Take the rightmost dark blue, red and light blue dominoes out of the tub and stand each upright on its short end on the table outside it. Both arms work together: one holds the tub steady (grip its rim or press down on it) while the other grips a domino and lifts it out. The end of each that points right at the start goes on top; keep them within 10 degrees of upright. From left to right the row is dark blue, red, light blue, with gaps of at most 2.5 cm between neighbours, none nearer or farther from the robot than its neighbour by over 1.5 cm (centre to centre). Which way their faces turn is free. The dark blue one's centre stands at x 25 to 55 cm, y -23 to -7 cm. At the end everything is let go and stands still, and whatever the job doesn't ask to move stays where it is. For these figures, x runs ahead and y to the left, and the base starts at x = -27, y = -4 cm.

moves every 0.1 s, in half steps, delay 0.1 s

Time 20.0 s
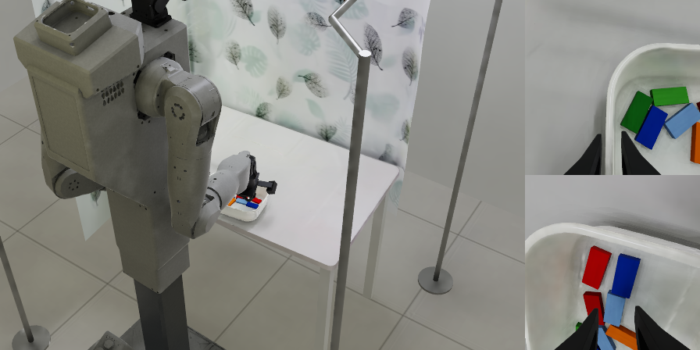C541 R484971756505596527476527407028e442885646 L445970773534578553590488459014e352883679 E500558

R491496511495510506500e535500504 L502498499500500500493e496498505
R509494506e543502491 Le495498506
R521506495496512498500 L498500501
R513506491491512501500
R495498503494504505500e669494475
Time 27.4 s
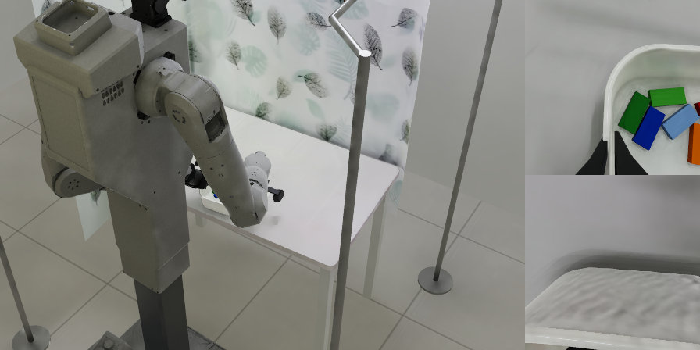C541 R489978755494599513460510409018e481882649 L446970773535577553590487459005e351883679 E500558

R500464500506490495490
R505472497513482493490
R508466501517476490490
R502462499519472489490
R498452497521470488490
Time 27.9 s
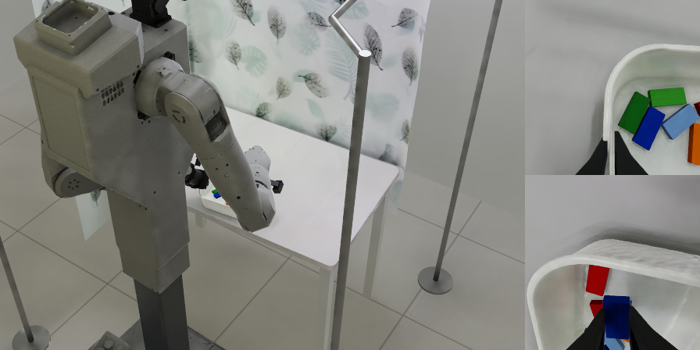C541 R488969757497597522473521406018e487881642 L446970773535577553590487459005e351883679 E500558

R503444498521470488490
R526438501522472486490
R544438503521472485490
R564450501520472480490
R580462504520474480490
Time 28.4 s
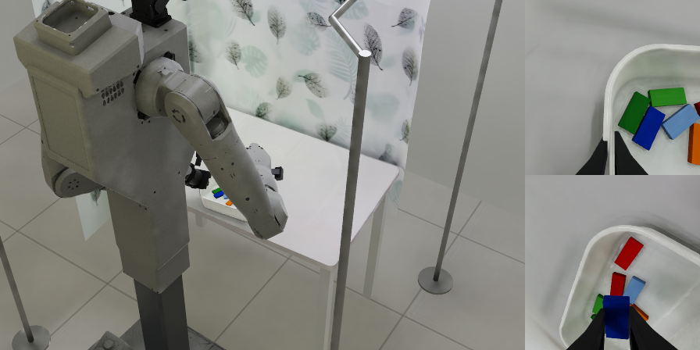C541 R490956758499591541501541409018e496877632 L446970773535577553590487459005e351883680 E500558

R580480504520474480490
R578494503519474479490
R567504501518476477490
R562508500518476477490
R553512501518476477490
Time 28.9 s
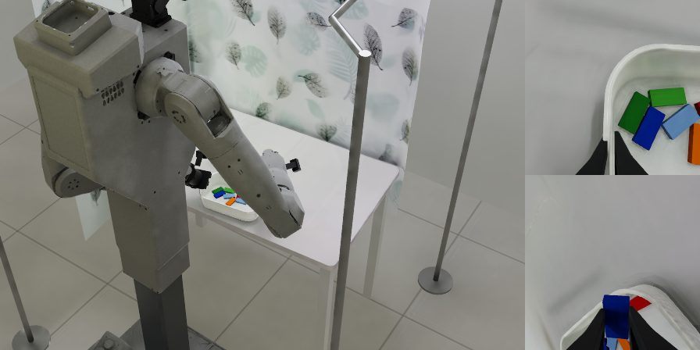C541 R506953761502581559530555422018e507872627 L446970773535577553590487459005e351883680 E500558

R550514504519478474490
R547514503517480473490
R540514504519480474490
R535514507519480474490
R533514505517482473490
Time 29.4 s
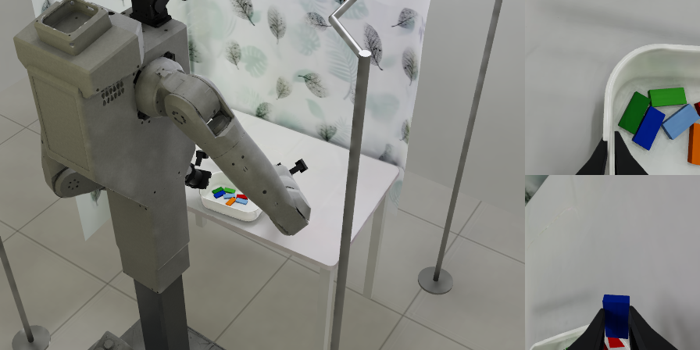C541 R514957763505568573557559442018e511869626 L446970773535577553590487459005e351883679 E500558

R529514506518484470490
R525512507518484470490
R521514505518484470490
R516510508518484470490
R511510512518486470490e480512517
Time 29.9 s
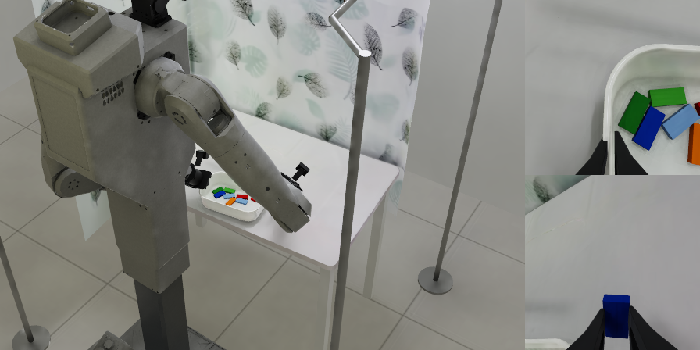C541 R520961763509553584578549461018e512869629 L446970773535577553590487459005e351883679 E500558

R509510513518488470490e475514520
R505512511519490469490
R500516507518488470490
R502518506517490468490
R504514509518492467490
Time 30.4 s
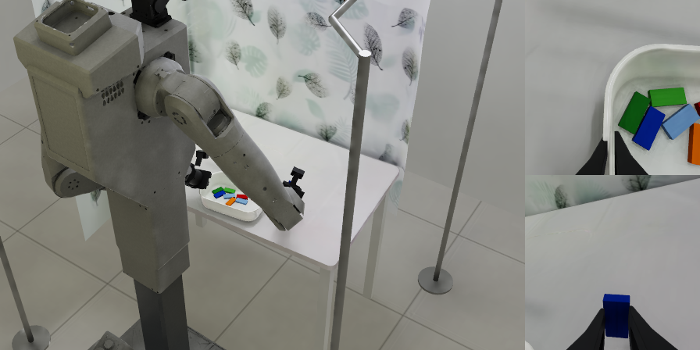C541 R522964765511536593593529478018e507872634 L446970773535577553590487459005e351883679 E500558

R504508516518492467490
R500510517518492467490
R498510514515496472490
R495510513511498477490
R495506511508498484490
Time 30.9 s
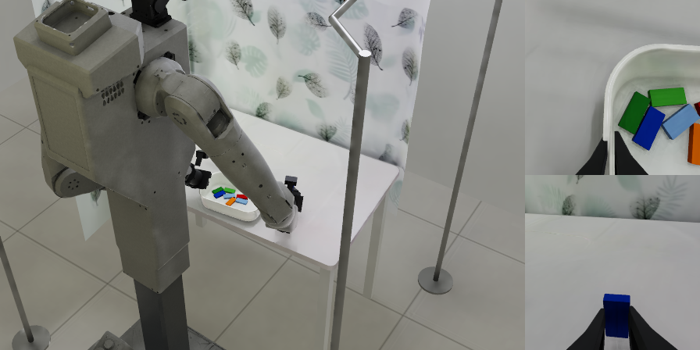C541 R523968767513518597599505486018e500876644 L446970773535577553590487459005e351883679 E500558

R498504511504498492490e469508525
R502508506e470508517
R502510499
R494512495
R497504495
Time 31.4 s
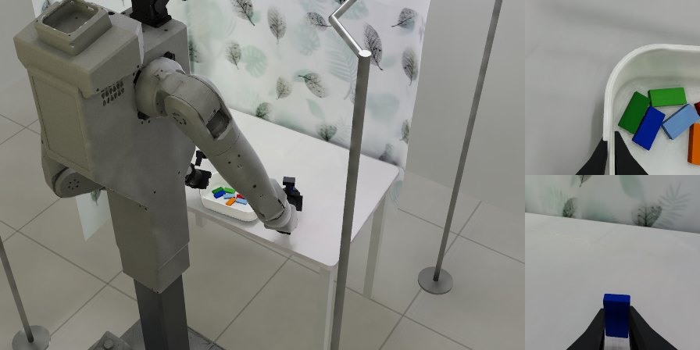C541 R523970769513515598599500487018e495878650 L446970773535577553590487459005e351883679 E500558

hold
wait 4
R499502498
R499508498
R499508498
R498506501
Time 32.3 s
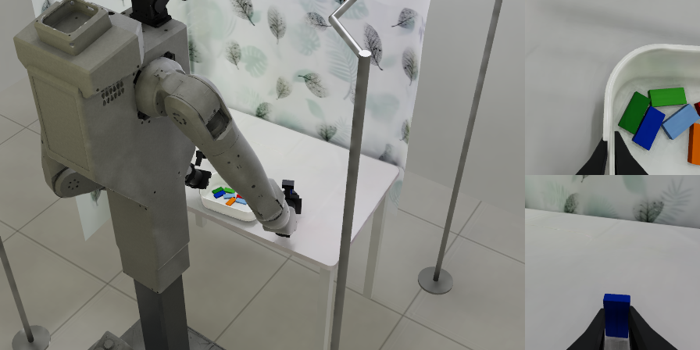C541 R522972767513515598599500487018e493878651 L446970773535577553590487459005e351883679 E500558

R498504501
R499502506
R501502504
R503502505e483502510
R503500505e481502511
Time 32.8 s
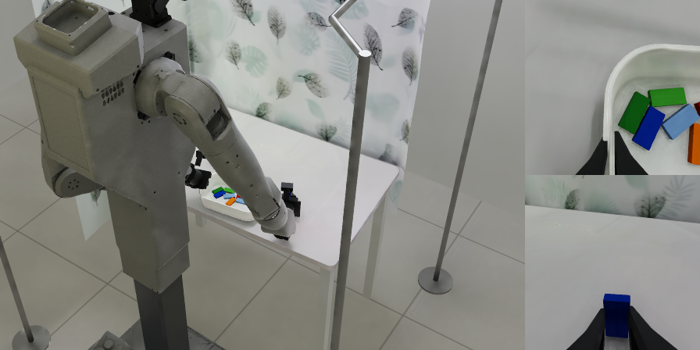C541 R522974767513515598599500487018e491879654 L446970773535577553590487459005e351883679 E500558

R497504502
R490508500
R493510497
R497506500
R500500500500500500490
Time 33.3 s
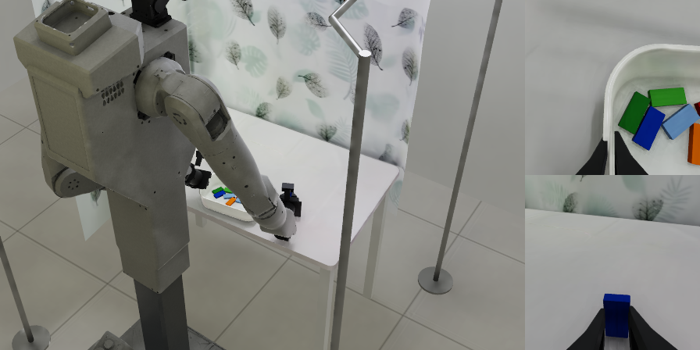C541 R522975768513513598599500487018e487879657 L446970773535577553590487459005e351883679 E500558

R500500500
hold
hold
hold
hold
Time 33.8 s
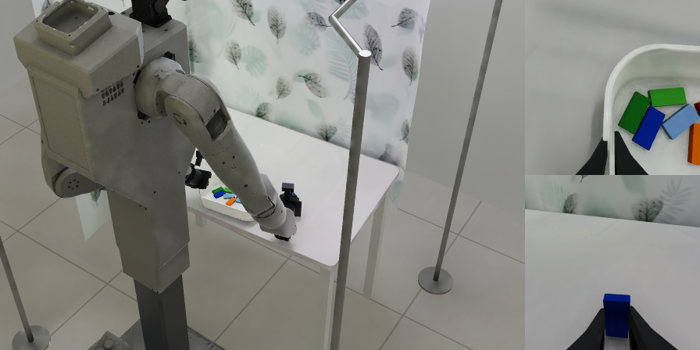C541 R522975768513513598599500487018e487879658 L446970773535577553590487459005e351883679 E500558

R500502500
R500504500
R499502498498500501514
R499500498498500501507
R499500496500500500519
R501498494500500500513
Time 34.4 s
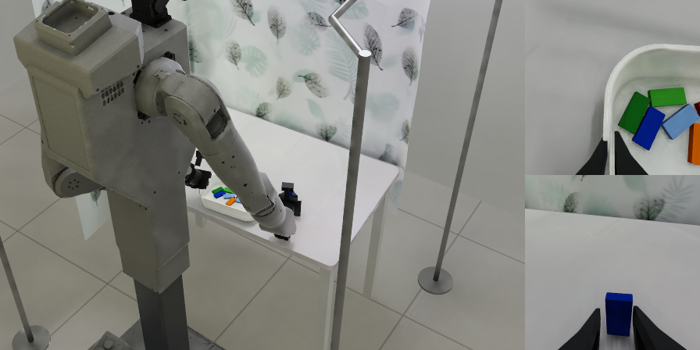C541 R522975769513513598599500487027e486879659 L446970773535577553590487459005e351883679 E500558

R503494490500500500508
R506496484
R503492470
R500488463
R499486461493500510500e518502408
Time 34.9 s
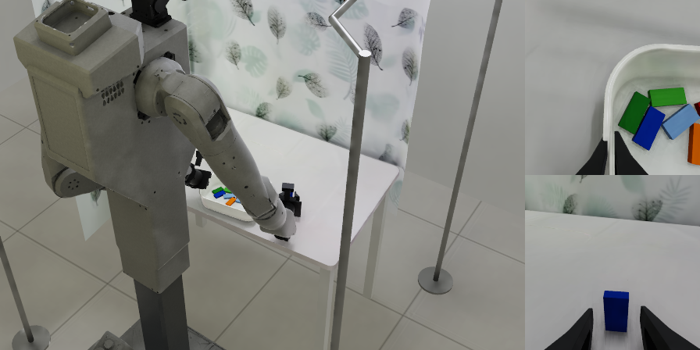C541 R522974767513513598599501487036e488879654 L446970773535577553590487459005e351883679 E500558

R499486468484502522500e519498403
R491474474482506530500
R478470476483506534500
R480456482485510533500
R473454483485510533500
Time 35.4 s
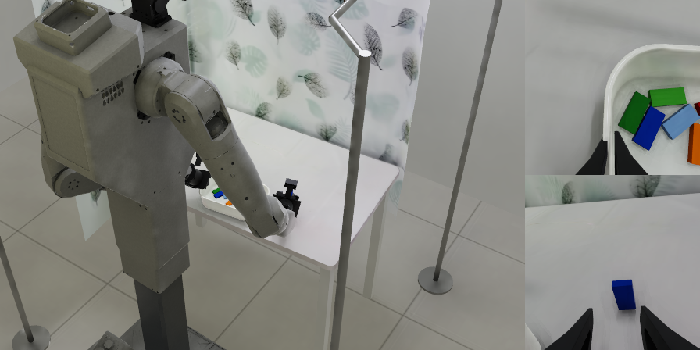C541 R519970761512530595596521481036e493879633 L446970773535577553590487459005e351883679 E500558

R461450486485512533500
R452452488483512532500
R444456494483512532500
R443460496483514532500
R445468502483516532500e465506478
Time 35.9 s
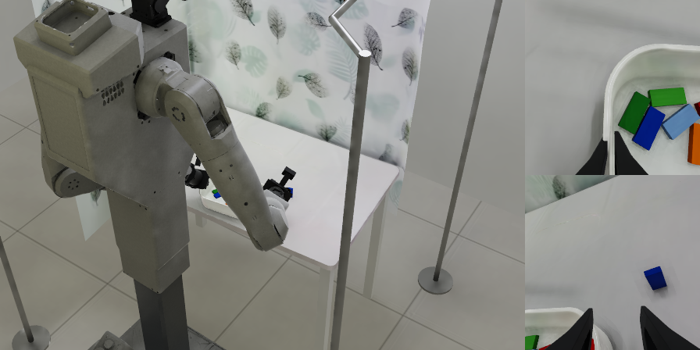C541 R510960759511548587583543465036e494877620 L446970773535577553590487459005e351883679 E500558

R446474504483518532500e456510487
R445486505485520533495
R440494506483518532495
R451500508484520529494
R461502511485522528500
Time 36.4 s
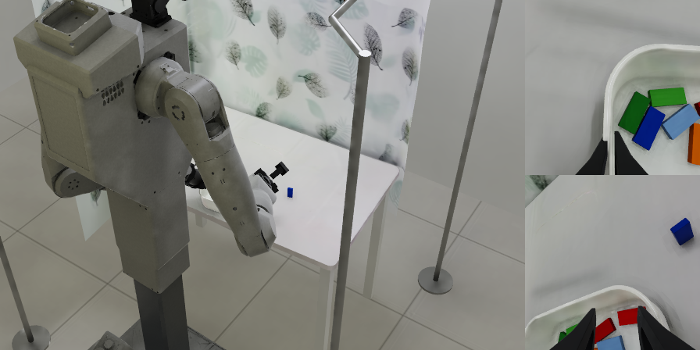C541 R498957759509565576562556445031e485880618 L446970773535577553590487459005e351883680 E500558

R465506510485524528500
R467510509483524527500
R471512508481524526500
R477512509483526524500
R483512507483528524500e440510536
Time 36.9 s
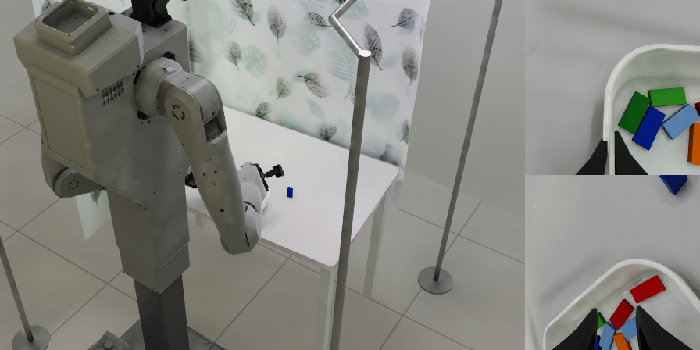C541 R492960761508577563534557425030e474884625 L446970773535577553590487459005e351883680 E500558

R484514504482528523500e441508538
R478514504482528523500
R477512506484530522500
R487510507482532520500
R490510507481532518500
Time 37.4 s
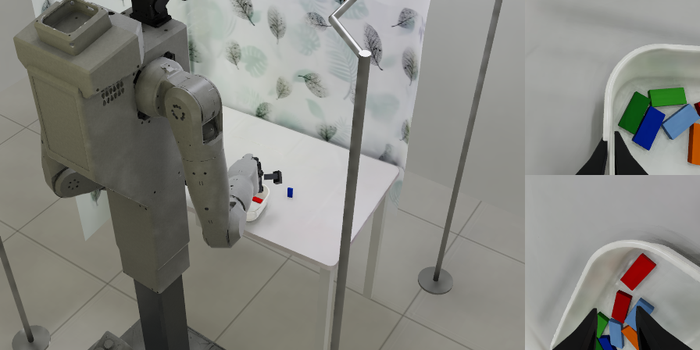C541 R489965761506588547503547412030e462886634 L446970773535577553590487459005e351883680 E500558

R489510508482530516500
R492506513483532514500
R493506510483532514500
R494508509481534514500
R494508509479534512500
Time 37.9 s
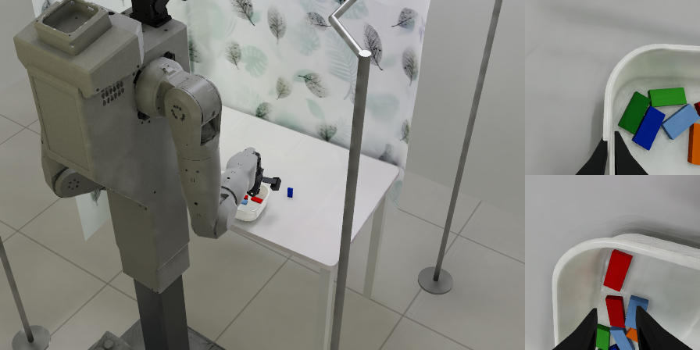C541 R488970760504596529472529408030e456886645 L446970773535577553590487459005e351883679 E500558

R493508510481534511500e627486519
R514512499479532505500e653480518
R551514488476536500500e627476529
R553510489483524497500e581480523
R537502500495508496500
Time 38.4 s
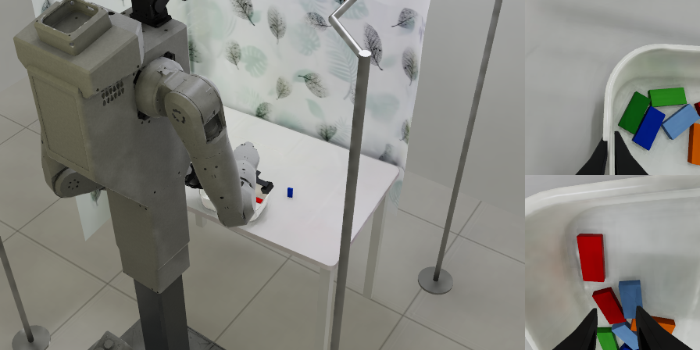C541 R484974761500599513448511416030e472884652 L446970773535577553590487459005e351883680 E500558

R508504504
R489508498
R492510496
R498510497
R499508498
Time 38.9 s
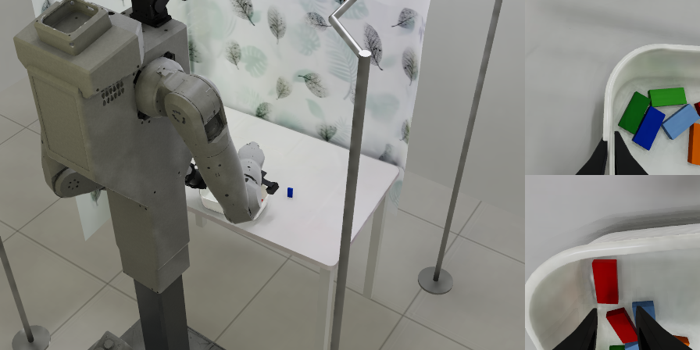C541 R487975762501599513446512416030e476883654 L446970773535577553590487459005e351883680 E500558

hold
R498496501
R498496501
R500496500
R498494501
R498496501
R501496502
R501496502
R498496501
R497496500
R500496500
R501496502
R500496500
R500496500
R500496500
R501496502
R500496500
R501496502
R500496500
R500496500
R500496500
R502496499
R502496499
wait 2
R509496491496494501500
R516494481491488504500
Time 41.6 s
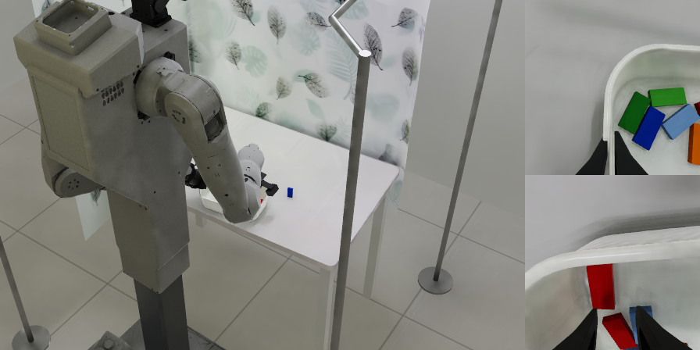C541 R487976761501599512447511416030e476883654 L446970773535577553590487459005e351883680 E500558

R513500483492492503500
R535500497
R526506506
R504514499
R494514499e477502506
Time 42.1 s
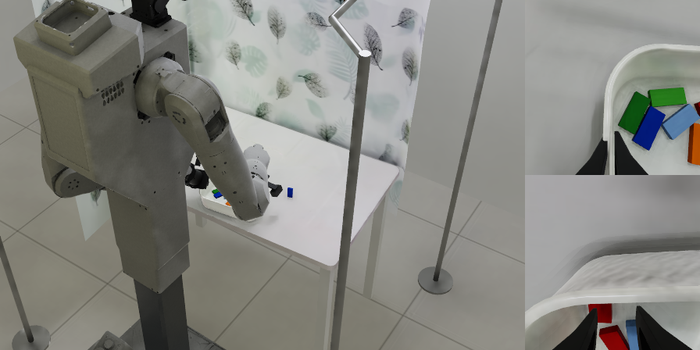C541 R490978760499600509450507414030e481881655 L446970773535577553590487459005e351883679 E500558

R496510501e476502505
R488504494
R484500484
R485500476
R483502470
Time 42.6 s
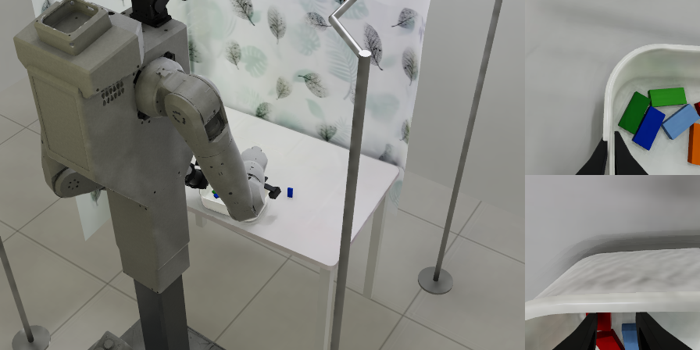C541 R487979759498600509450507414030e478882655 L446970773535577553590487459005e351883679 E500558

R489502468
R489502468
R489502474
R490502480
R496492488
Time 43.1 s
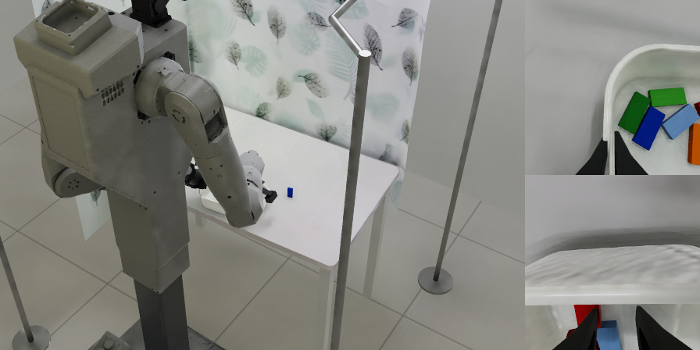C541 R485979754498600510450507414030e478883649 L446970773535577553590487459005e351883680 E500558

R499482491
R501476509504498502500
R501472526510498503500
R498470536512498506507
R499468540513500505507
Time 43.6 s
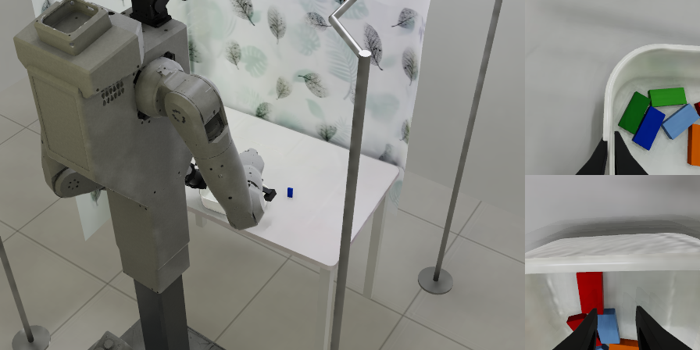C541 R483976755496599512451509413030e478883648 L446970773535577553590487459005e351883680 E500558

R502482523507500503505
R500494510
R498502504e486500505
R498506504e484500504
R497510502
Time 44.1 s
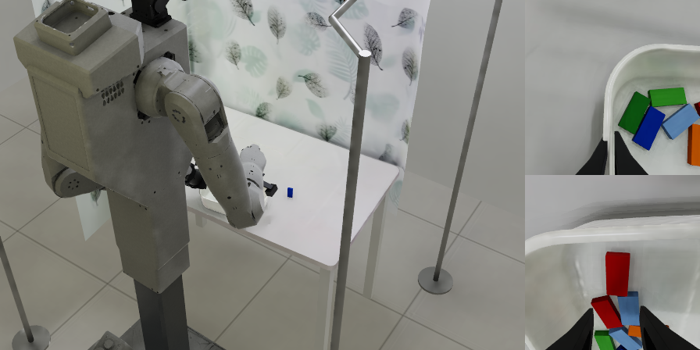C541 R485973760495598517450512414035e478883649 L446970773535577553590487459005e351883680 E500558

R495514496
R498510497
hold
hold
R498496501
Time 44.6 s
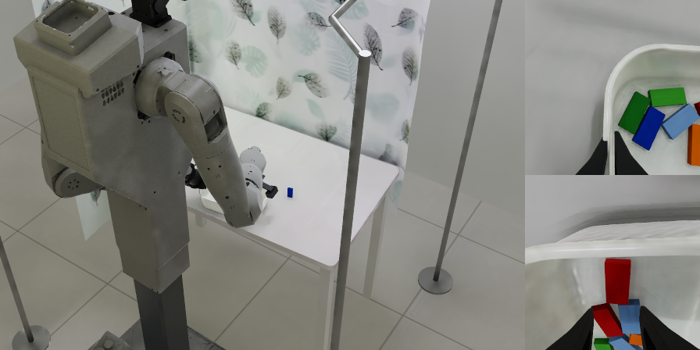C541 R484975760494598517450512414035e477883650 L446970773535577553590487459005e351883679 E500558

R498496501
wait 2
R511496495498500501495
R523494488496498501495
R530492483
R539494482494500499500
R531494488
R514494499
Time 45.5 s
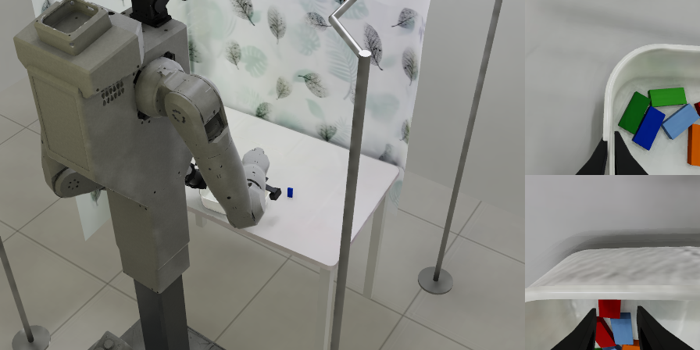C541 R488976756494599513451508413031e479883649 L446970773535577553590487459005e351883679 E500558

R507498503
R500504500
R500506503
R500508503
R500508503
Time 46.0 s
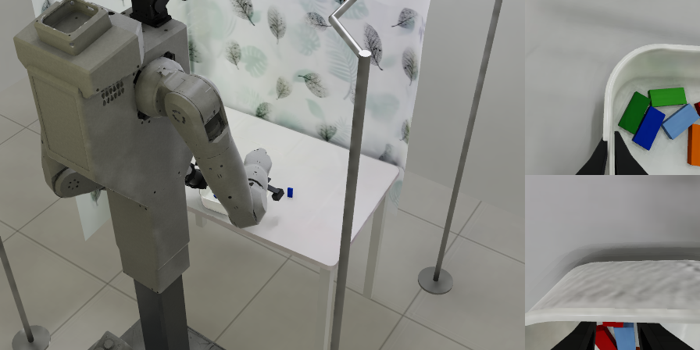C541 R490977756494599513451508413031e480883649 L446970773535577553590487459005e351883679 E500558

R501508504
R501508502
R501506502
R501506502e485500506
R500504503e483500507
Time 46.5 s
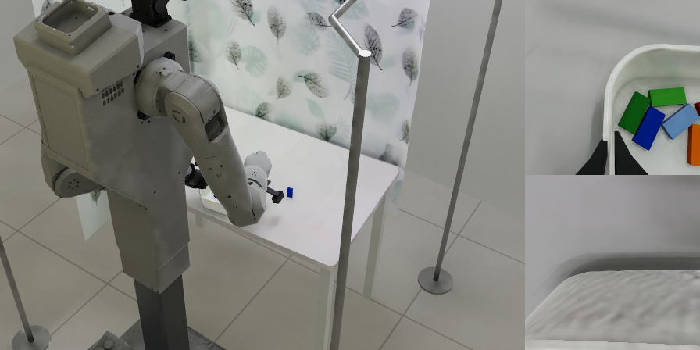C541 R490980756494599513451508413031e479883651 L446970773535577553590487459005e351883679 E500558

R497502502
R497500500500500500491
R500502497500500500491
R500500497500500500473
R500500497498500501478
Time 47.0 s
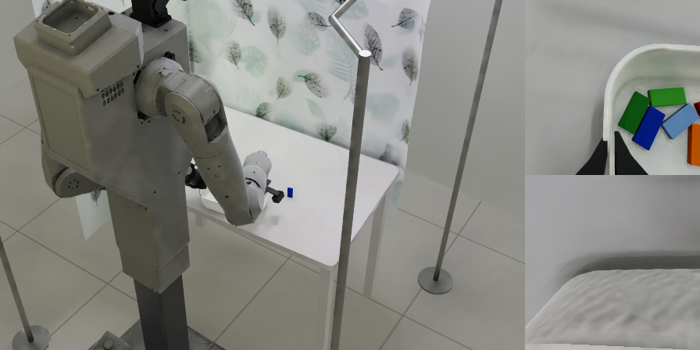C541 R490980757494599514451509413020e477883652 L446970773535577553590487459005e351883680 E500558

R500500497500500500482
R500500497500500500482
R500500497500500500482
hold
hold
hold
hold
R502500496
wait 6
R499490498497500500490
R499482498
R497466500
R495456504
R499454508508490497490
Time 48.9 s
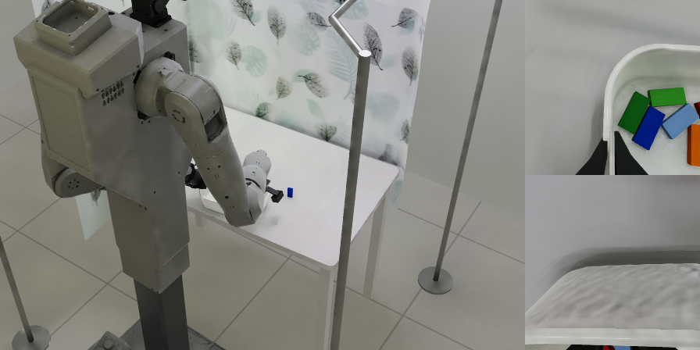C541 R488978756493599512451507413018e478883650 L446970773535577553590487459005e351883680 E500558

R507460507515480494490
R517450510522474489490
R508446504523470488490
R500438500522468489490
R503430498522470486490
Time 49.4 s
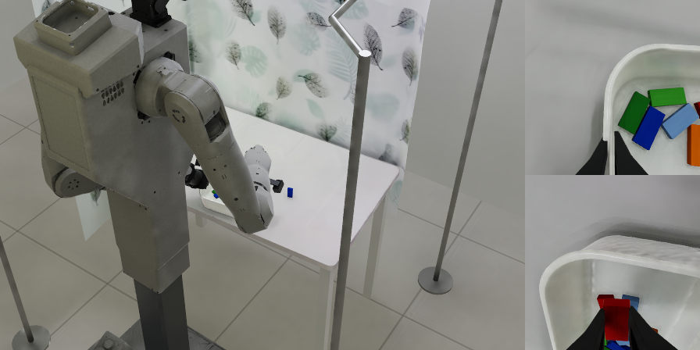C541 R488968758495597525470523407018e486881641 L446970773535577553590487459005e351883680 E500558

R522418504523470484490
R532414504523470484490
R553430506523470481490
R571446506523472481490
R554468503513484488490
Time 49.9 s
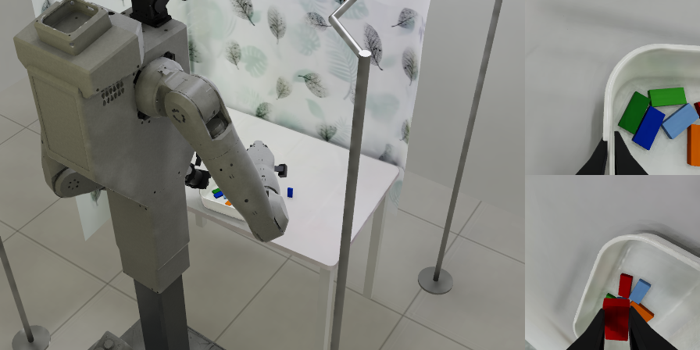C541 R493952758498590544499544410018e496877629 L446970773535577553590487459005e351883680 E500558

R557488501512484486490
R560498508519476482490
R542498507513482488490
R553506501511486485490
R553510509518478480490
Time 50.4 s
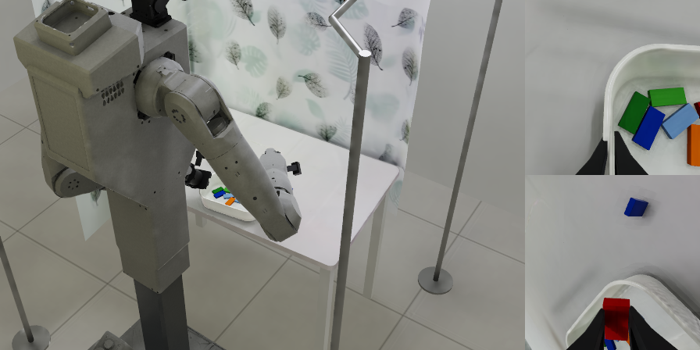C541 R506952758501584555519554418018e505873625 L446970773535577553590487459005e351883680 E500558

R551514510521474475490
R551516505520476473490
R547516503520478473490
R541514505519478472490
R534510510519480472490
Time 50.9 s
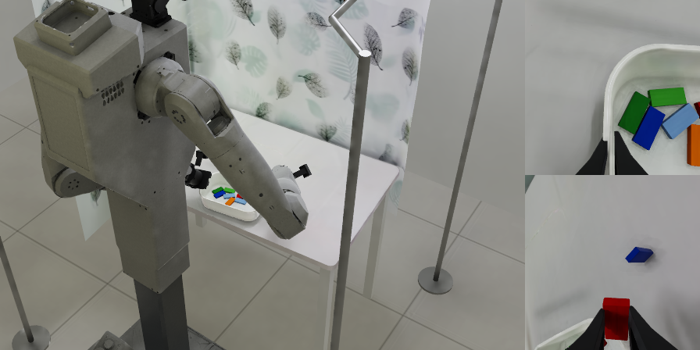C541 R516958759504572570547560435018e509870624 L446970773535577553590487459005e351883680 E500558

R530508511519480472490
R528504512521480470490
R525504511521482470490
R523504511519484469490
R519502513519484469490
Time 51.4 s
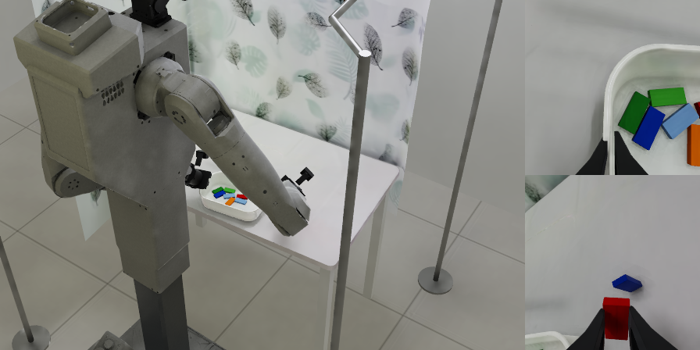C541 R523963759507557582572554456018e511869626 L446970773535577553590487459005e351883680 E500558

R512500516521484468490e484510519
R511500519521486468490e479512522
R506504515519488469490
R507506513518488467490
R508504514520488466490
